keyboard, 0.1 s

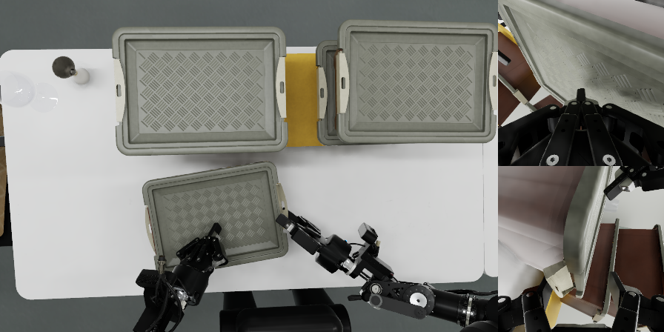R 148 904 -155, -79 18 59, -25 -97 -3, 66. L 2 891 -183, 42 63 65, -77 63 -11, 0. Camera 1033, 8 100 -5, 100 -8 0

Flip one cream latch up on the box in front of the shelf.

R> d3 r4 w1 x1
